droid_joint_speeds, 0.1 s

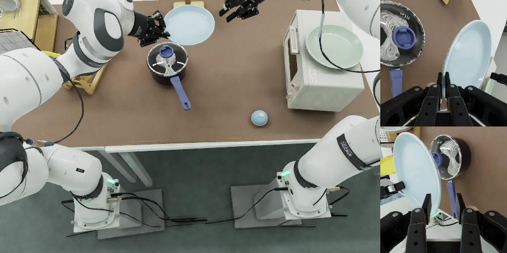R joints 41 -13 -24 -122 43 118 1, 477 -118 312, -1 70 -71, -3 -71 -70, 36. L joints -24 -28 -12 -143 -55 147 -21, 435 91 279, 32 -63 -70, 34 -62 71, 7. Camera -234 23 988, 41 0 -91, -4 -100 -2

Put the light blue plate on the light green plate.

[0.00, 0.01, 0.00, 0.01, -0.01, 0.00, 0.02, 0.59, 0.01, 0.01, 0.00, 0.01, 0.01, -0.01, -0.02, 1.00]
